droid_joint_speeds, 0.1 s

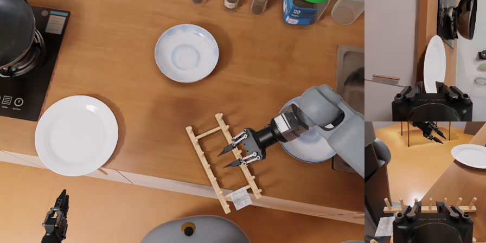R joints -42 27 -9 110 26 -10 -74, 298 -114 99, -20 76 -62, 97 25 0, 32. L joints 141 -69 -61 -129 -121 18 2, 280 337 64, 88 -19 -43, 42 -9 90, 30. Camera 152 27 1058, 28 -5 -96, -17 -99 0

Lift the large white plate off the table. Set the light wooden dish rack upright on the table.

[0.03, 0.14, -0.10, -0.12, -0.13, 0.05, -0.02, 0.69, -0.22, 0.09, 0.12, 0.08, 0.01, -0.08, -0.11, 0.70]
